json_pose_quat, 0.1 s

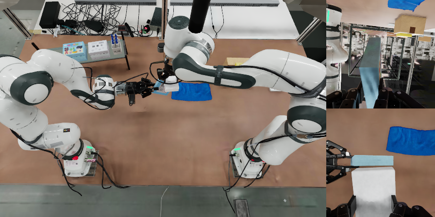R 282 -26 403, 1 2 -100, 10 -100 -2, 59. L 329 50 268, 9 -100 0, 99 9 -12, 27. Camera -204 25 1159, 40 -2 -91, 1 -100 2
{"right": {"position": [0.282, -0.026, 0.403], "rotation": [0.009, -0.999, -0.049, -0.004], "gripper": 0.059}, "left": {"position": [0.329, 0.050, 0.268], "rotation": [0.493, 0.443, 0.549, -0.509], "gripper": 0.027}}

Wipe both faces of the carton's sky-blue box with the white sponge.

{"right": {"position": [0.281, -0.014, 0.403], "rotation": [-0.003, -1.000, 0.007, 0.000], "gripper": 0.020}, "left": {"position": [0.331, 0.052, 0.265], "rotation": [0.322, 0.262, 0.656, -0.630], "gripper": 0.000}}
